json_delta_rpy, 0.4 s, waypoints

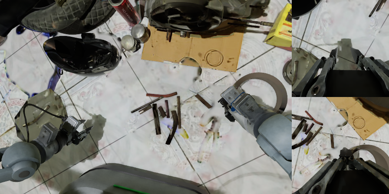R 363 -228 83, 25 33 -91, 79 -62 0, 1. L 190 267 70, 28 -12 -95, -43 -90 -1, 41. Camera 334 -150 864, 0 24 -97, 14 -96 -24

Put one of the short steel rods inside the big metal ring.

{"right": {"position": {"x": -25.5, "y": 40.8, "z": -34.1}, "rotation": {"roll": 1.3, "pitch": -1.2, "yaw": 2.0}, "grip": 0.25}, "left": {"position": {"x": 0.2, "y": 0.1, "z": 0.0}, "rotation": {"roll": 0.0, "pitch": 0.0, "yaw": 0.1}}}
